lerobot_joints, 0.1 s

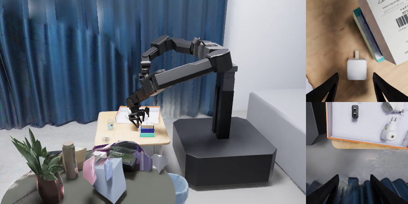R joints -91 51 109 -95 -71 43 64, 402 -265 204, -1 0 -100, 100 -1 -1, 52. L joints 73 -5 -119 53 -76 -14 75, 471 65 38, -28 19 -94, 57 82 0, 58. Camera 575 1781 824, -10 -93 -34, -99 11 0
{"right_j1.pos": -90.7, "right_j2.pos": 51.4, "right_j3.pos": 109.2, "right_j4.pos": -95.2, "right_j5.pos": -70.7, "right_j6.pos": 43.2, "right_j7.pos": 64.4, "right_grip.pos": 52, "left_j1.pos": 73.3, "left_j2.pos": -4.8, "left_j3.pos": -118.9, "left_j4.pos": 53.4, "left_j5.pos": -75.6, "left_j6.pos": -14.3, "left_j7.pos": 74.8, "left_grip.pos": 58}

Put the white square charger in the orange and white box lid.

{"right_j1.pos": -90.7, "right_j2.pos": 51.4, "right_j3.pos": 109.2, "right_j4.pos": -95.2, "right_j5.pos": -70.7, "right_j6.pos": 43.2, "right_j7.pos": 64.4, "right_grip.pos": 53, "left_j1.pos": 72.3, "left_j2.pos": -4.6, "left_j3.pos": -119.2, "left_j4.pos": 52.6, "left_j5.pos": -76.0, "left_j6.pos": -14.1, "left_j7.pos": 74.2, "left_grip.pos": 58}
